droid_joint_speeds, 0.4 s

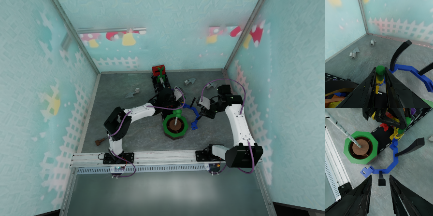R joints -2 69 67 -74 -28 -62, 232 -235 196, 23 46 -86, 89 -45 0, 37. L joints -48 110 74 12 13 7, 351 -136 173, 43 -82 -38, -89 -46 -2, 18. Camera -148 6 953, 48 0 -88, -2 -100 -1

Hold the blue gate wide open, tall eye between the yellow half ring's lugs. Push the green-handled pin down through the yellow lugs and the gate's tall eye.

[0.00, 0.00, -0.01, 0.00, 0.03, 0.01, 0.61, 0.00, 0.06, -0.07, 0.12, 0.00, 0.01, 1.00]
